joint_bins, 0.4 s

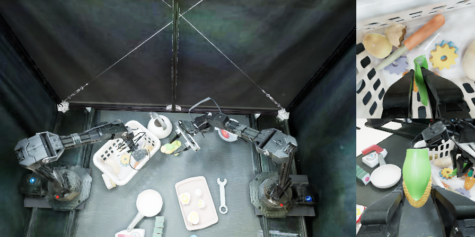R joints -42 18 14 82 69 -116, 144 7 183, -55 78 -31, 82 57 -4, 32. L joints 33 2 29 -5 57 84, 178 185 73, -4 -7 -100, -66 75 -3, 6. Camera -236 -7 1249, 44 -1 -90, 3 -100 3

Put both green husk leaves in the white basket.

128 128 128 128 128 128 37 128 133 132 127 119 129 1
